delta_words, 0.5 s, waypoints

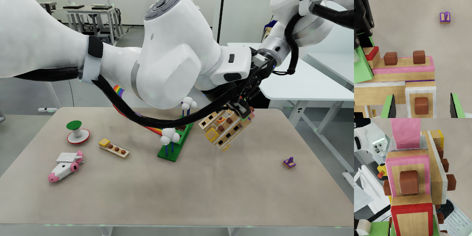R 197 320 505, -57 64 -51, 60 75 28, 32. L 175 308 427, 58 77 27, 42 0 -91, 54. Camera 584, 1 61 79, 100 -2 0

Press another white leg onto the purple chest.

R left 2 up 3 near 1 tipaway 0 close 31 L left 30 up 38 near 14 tipaway 0 close 1
